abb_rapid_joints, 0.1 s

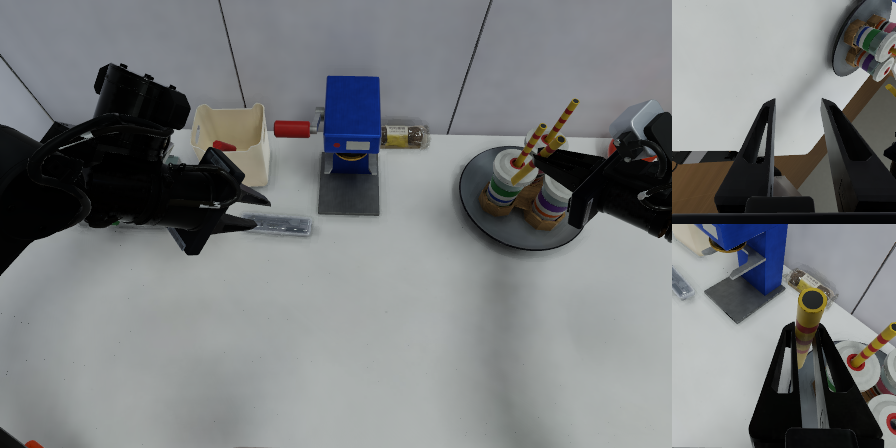R joints -4 92 -67 0 42 -24, 392 -240 252, 71 63 -32, 69 -72 11, 10. L joints -28 103 -109 59 -18 -77, 317 104 229, 34 -55 -76, 57 -52 63, 29. Camera 56 0 656, 50 2 -86, 3 -100 0
T_ROB_R: MoveAbsJ [-3.8,91.6,-67.1,0.3,42.2,-23.9], vmax, fine, tool0;
T_ROB_R: g_MoveTo 10.3;
T_ROB_L: MoveAbsJ [-28.3,103.3,-109.4,58.5,-18.3,-77.4], vmax, fine, tool0;
T_ROB_L: g_MoveTo 28.7;

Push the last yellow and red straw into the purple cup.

T_ROB_R: MoveAbsJ [-9.4,97.0,-76.8,10.9,45.2,-28.2], vmax, fine, tool0;
T_ROB_R: g_MoveTo 0.0;
T_ROB_L: MoveAbsJ [-25.9,98.0,-103.5,58.0,-13.6,-68.8], vmax, fine, tool0;
T_ROB_L: g_MoveTo 28.8;
